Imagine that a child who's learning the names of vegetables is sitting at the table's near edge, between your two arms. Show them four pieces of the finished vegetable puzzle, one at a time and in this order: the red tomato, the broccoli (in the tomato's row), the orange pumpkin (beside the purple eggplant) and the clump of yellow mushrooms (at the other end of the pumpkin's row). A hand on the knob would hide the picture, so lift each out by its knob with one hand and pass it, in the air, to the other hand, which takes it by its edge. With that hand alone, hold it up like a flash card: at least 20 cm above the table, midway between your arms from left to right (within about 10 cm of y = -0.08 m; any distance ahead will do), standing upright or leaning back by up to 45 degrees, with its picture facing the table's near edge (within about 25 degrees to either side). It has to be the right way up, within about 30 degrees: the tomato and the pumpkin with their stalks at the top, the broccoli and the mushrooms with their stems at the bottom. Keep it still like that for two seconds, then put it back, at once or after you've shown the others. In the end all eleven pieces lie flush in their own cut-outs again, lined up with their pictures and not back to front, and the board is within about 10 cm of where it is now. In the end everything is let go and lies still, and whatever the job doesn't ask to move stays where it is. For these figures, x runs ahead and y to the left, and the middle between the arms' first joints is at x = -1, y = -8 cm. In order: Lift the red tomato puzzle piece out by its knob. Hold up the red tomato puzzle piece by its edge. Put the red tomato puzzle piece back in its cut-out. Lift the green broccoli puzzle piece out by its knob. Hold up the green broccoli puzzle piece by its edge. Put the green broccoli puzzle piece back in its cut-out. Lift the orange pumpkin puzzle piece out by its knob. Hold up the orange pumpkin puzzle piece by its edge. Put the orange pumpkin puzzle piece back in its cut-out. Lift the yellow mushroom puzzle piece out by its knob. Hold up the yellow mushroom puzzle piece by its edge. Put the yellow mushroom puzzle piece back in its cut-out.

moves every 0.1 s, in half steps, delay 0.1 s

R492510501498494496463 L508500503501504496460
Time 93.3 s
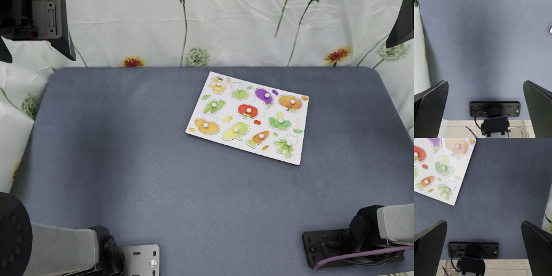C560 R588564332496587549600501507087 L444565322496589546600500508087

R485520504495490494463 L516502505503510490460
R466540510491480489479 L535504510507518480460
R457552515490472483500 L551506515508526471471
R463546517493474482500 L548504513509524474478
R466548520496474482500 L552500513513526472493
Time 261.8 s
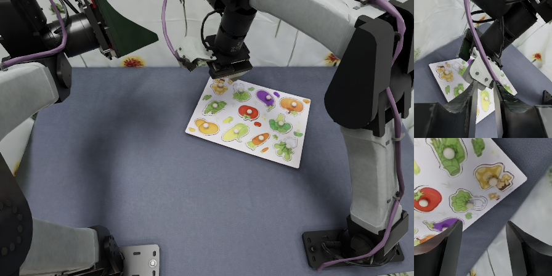C560 R522617363483598508459485590051 L480578349585502553545445430018

done
